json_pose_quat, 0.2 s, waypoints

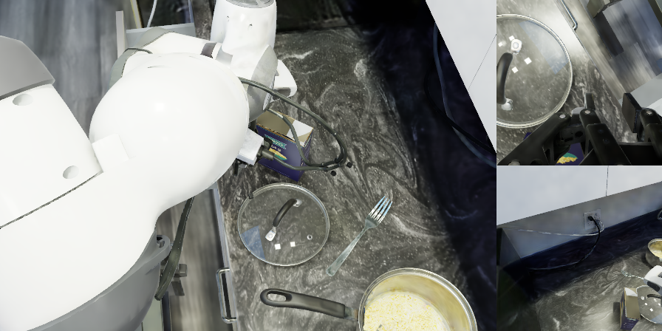R 344 186 112, -12 -10 -99, -82 58 4, 33. Camera 286 -337 943, 9 52 -85, 98 -18 0
{"arm": {"position": [0.344, 0.186, 0.112], "rotation": [0.075, 0.460, -0.885, 0.018], "gripper": 0.033}}

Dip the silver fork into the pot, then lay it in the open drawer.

{"arm": {"position": [0.406, 0.126, 0.128], "rotation": [0.077, 0.423, -0.901, 0.048]}}
